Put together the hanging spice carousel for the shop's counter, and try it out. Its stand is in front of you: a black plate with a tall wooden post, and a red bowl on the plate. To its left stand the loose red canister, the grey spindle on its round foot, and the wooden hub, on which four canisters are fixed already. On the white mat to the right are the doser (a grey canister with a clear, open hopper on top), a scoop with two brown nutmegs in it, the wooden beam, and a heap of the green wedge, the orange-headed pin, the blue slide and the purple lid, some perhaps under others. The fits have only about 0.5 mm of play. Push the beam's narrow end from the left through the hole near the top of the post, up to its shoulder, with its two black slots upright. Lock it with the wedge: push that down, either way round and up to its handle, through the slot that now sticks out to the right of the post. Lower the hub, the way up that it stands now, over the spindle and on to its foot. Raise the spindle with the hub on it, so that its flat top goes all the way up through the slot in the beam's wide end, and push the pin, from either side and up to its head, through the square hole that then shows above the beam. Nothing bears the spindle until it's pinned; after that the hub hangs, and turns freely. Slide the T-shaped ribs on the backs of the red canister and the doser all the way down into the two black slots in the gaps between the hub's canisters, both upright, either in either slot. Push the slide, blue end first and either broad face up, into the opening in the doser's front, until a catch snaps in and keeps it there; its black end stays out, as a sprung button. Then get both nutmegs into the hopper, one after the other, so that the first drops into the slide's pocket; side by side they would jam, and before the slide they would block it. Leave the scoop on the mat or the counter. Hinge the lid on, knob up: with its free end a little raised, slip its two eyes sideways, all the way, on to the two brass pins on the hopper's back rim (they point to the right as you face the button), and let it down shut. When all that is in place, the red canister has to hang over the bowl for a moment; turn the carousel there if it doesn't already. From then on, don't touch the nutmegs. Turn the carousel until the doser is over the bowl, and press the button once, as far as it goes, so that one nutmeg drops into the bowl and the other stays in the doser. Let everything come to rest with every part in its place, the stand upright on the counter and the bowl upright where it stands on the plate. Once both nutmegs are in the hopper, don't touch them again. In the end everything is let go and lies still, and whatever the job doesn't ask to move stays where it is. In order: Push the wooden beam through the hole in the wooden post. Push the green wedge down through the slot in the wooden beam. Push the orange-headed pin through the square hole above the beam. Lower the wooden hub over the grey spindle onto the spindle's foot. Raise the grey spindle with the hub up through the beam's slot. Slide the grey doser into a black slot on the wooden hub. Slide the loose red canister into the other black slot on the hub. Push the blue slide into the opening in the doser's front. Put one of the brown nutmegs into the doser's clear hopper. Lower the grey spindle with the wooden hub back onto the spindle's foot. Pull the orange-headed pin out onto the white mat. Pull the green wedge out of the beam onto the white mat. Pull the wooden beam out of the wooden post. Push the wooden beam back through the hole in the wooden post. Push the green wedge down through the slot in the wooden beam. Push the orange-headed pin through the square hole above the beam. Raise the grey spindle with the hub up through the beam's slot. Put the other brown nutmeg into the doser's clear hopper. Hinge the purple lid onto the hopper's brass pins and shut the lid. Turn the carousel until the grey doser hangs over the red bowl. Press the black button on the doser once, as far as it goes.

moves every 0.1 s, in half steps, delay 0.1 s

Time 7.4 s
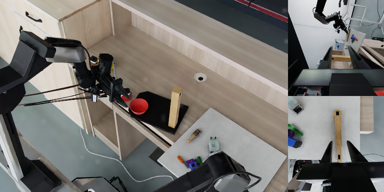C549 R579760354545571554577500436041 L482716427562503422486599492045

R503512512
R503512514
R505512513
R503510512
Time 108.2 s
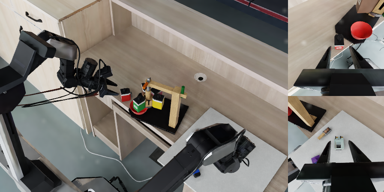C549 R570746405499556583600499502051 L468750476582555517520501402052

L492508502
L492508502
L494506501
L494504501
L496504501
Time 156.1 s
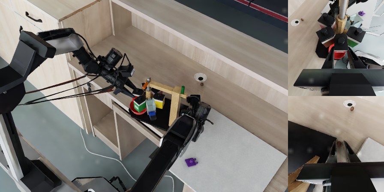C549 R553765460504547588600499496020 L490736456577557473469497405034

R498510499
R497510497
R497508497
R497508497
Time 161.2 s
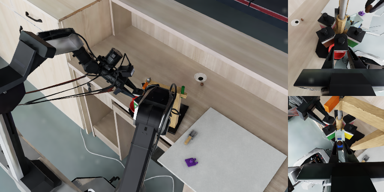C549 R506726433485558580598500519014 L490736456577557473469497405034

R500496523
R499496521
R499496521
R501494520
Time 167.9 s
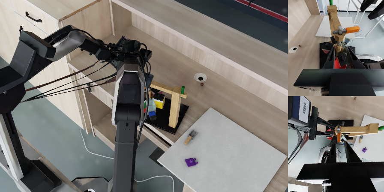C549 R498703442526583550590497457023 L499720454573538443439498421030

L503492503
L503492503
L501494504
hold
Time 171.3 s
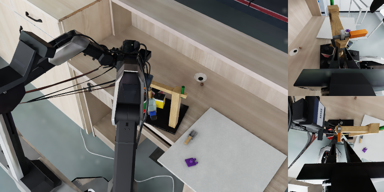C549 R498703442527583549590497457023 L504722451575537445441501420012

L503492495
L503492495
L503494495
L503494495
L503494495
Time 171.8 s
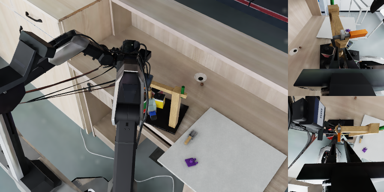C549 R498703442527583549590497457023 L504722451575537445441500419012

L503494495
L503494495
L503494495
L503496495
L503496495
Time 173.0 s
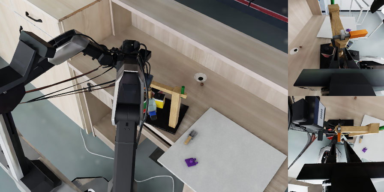C549 R498703442527583549590497457023 L504722451575538446442501419012

L497494497
L497492497
L497492497
L500492498
L500494500
L500494500
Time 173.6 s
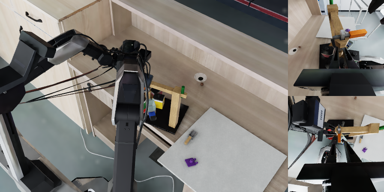C549 R498703442527583549590497457023 L503722451575538445441500419012

L500496500
L500496502
R503512503
R505520505500498498500 L500498502500502500490
R507526504
R507528502500500498500
R509522502
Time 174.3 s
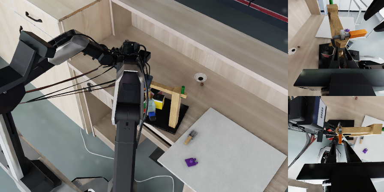C549 R498706444527582550591496458023 L503722450574538445441498419012

R508518500
R511518501
R509516502
R509516502
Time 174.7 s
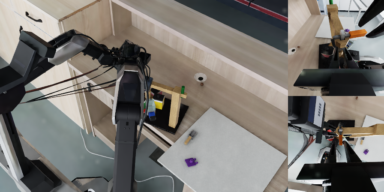C549 R498708444527582551591496458023 L503722450574538444441498420012

R507514502
R507510502500498500477
R506506500500498500477
R508504498500500500489
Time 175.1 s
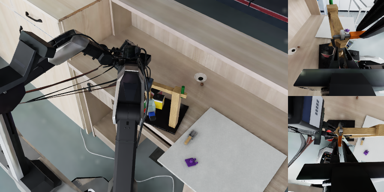C549 R499710445528582550591495458009 L503722451574538444441499420012

R504504499498500500491
R504504499498500500491
R504504501500500500491
R502504500
R504504499
R502504500
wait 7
R501500498
R499498496
R499496494
R496496493
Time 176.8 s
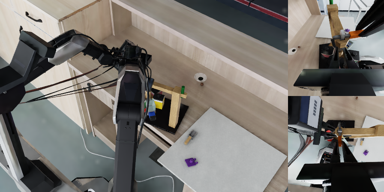C549 R499710445527582551591495458009 L503722451574538445441499420012

R493496487
R490494484
R488494484
R487494483
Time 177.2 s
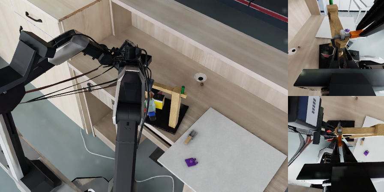C549 R499710444527581552591496458009 L503722451574538444440499420012

R487494481
R487494483
R487494483
R487494481
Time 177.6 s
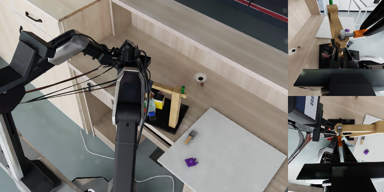C549 R498710442527581552591496458009 L503722451574538444440499420012

R490494484
R489494482
R487494481
R487494483
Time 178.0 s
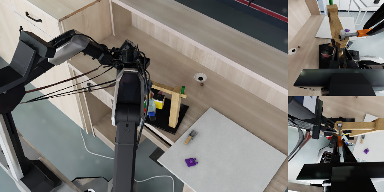C549 R498710440527581552591496458009 L503722451574538444440499420012

R487492483
R485492483
R486492485
R486492487
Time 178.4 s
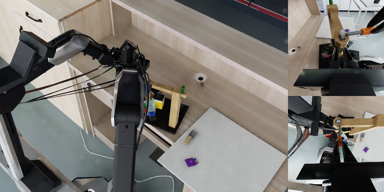C549 R497710438528581551590496457009 L503722451574538444440499420012

R487490489
R487488489
R485486489
R486482495
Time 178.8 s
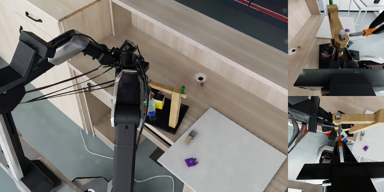C549 R497712435528583549591495458009 L503722451574538445440499420012

R487480499
R490480500
R492482502
R490480502
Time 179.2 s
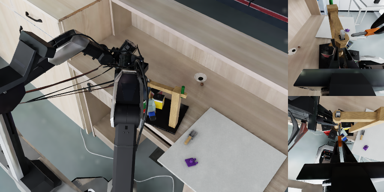C549 R496711435528583549591495458009 L503722451574538445440499420012

R490482502
R492484502
R496490501
R500496500
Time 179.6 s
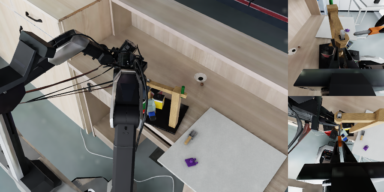C549 R495709435527582550591495458009 L503722451574538445440499420012

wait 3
L500504502
L500506502
L500512500
L500518500
L500518498
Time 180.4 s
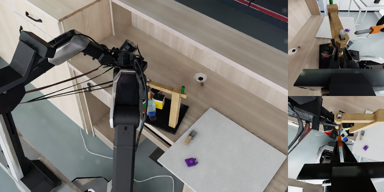C549 R495709435527582550591495458009 L504722451575537445441500420012

L498524499
L498524499
L498522499
L498520499
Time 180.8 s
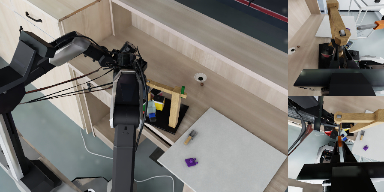C549 R495709435527582550591495458009 L504725451574538445441499420012

L498522499
L500518498
L498520499
L498520499
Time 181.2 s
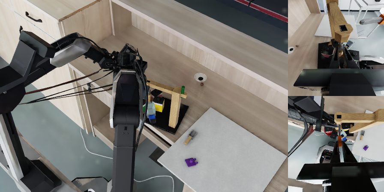C549 R495709435527582550591495458009 L504727451574538445441499420012

L500516498
L500516498
L498514499
L500514500
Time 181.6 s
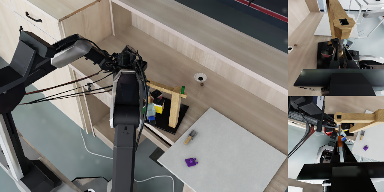C549 R495709435527582550591495458009 L503730450574538445441499420012

L500512500
L500512498
L500508500
hold
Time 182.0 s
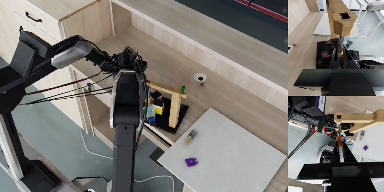C549 R495709435527582550591495458009 L503731450574538445441499420012

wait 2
R515520484500512500491 L492500502
R529542466500522502491 L485498506
R535556452498524500491 L480496509
R541560451498526500491 L478494512
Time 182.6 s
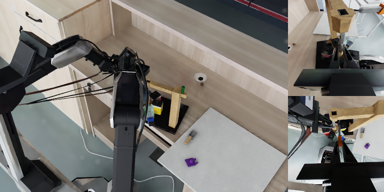C549 R499715430532582548586496449009 L501732451574538444440498420012

R539558451498526500491 L478492510
R537558451496526501491 L478492510
R537558451496526501491 L476488510
R537560451498526500491 L476482510
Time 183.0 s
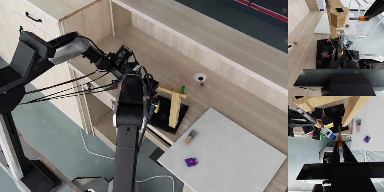C549 R505723423538582543576498436009 L498730453574538444440499420012

R537564450496524501491 L476478510
R536564448496524501491 L469480516
R536564448496526499491 L462486520
R534564448496526499491 L458492523
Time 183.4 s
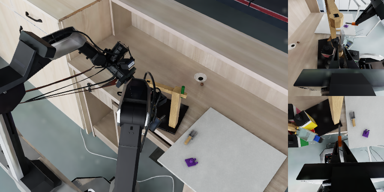C549 R512734414546582536562499422009 L492726456574537444440500420012

R535564450496526501491 L457496527499494502490
R536566448496526501491 L456496532499490502490
R536564448494524501491 L457496533499490502490
R536564446494526501491 L465500540499482502490
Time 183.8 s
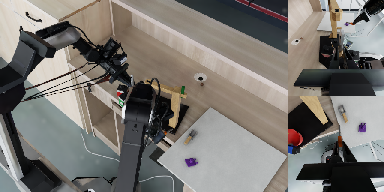C549 R519744406550582527548500412009 L485725462577538448444500417012

R538564445496528501491 L472506544498474500490
R536564446496526501491 L475510541497472503490
R529568451494522501491 L471516549495468505490
R524574457494518501491 L467516558495462505490
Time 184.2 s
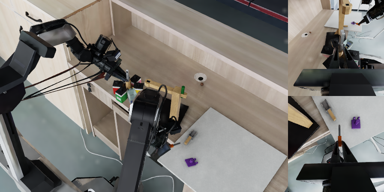C549 R525754399554582519532501405009 L481726471585538463460500408012

R513562470494510501491 L465514565499458502490
R505546478494504501491 L463514565499458502490
R501528489 L464512563497458503490
R500520494 L467512564497458503490
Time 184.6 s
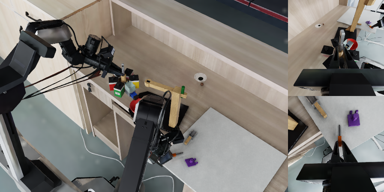C549 R527762396554582516528500404009 L474729483591539488487499401012

R500514494498500500515 L465516566498462500490
R500510494498500500515 L465520566498464500490
R501506496498502500512 L467536558498474500490
R500506494 L472542544498488500490
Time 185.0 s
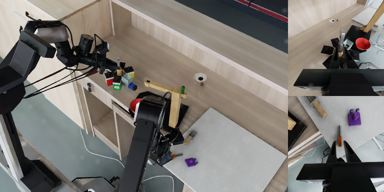C549 R527763396554582516528500404023 L469732496592539509509501400012

R500506494 L481536530498494500490
R501506496 L487528522
R501504496 L494522518
L496522516
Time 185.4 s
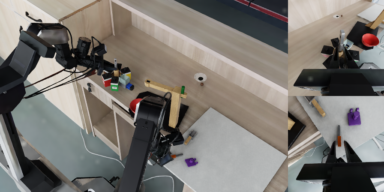C549 R527764395554583515528499404023 L466738500591540510511499401012

L493522514
L495516512
L496512509
L499512504
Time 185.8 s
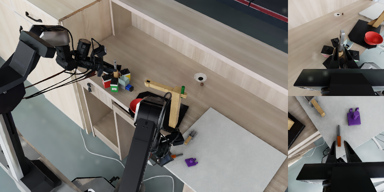C549 R527764395554583515528499404023 L465741501591540510512499401012

L499514504
L499514504
L499512504
L499506504
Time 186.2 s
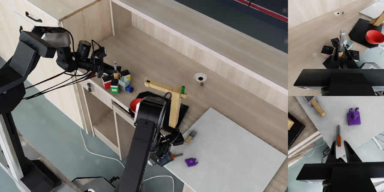C549 R527764395554583515528499404023 L465744501591540510512499401012

L499502504
L499498504
L499498504
hold
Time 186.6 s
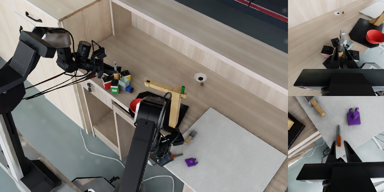C549 R527764395554583515528499404023 L465744501591540510512499401012

hold
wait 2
L500504500
L500508500
L500508500
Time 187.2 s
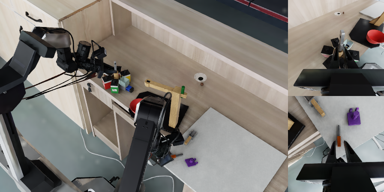C549 R527764395554583515528499404023 L465744502591539511512499401012

L500508500
L500508498
L498510499
L498512499
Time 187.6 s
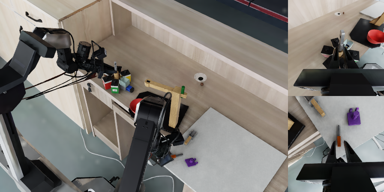C549 R527764395554583515528499404023 L465745502592538511512500401012

L498514499
L497514497
L497514497
L495514497
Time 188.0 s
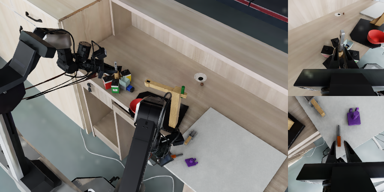C549 R527764395554583515528499404023 L466744502592538511512501401012

L495514495495500503490
L495514495495500503490
L497512497
L497512497
L495512497
L495510497
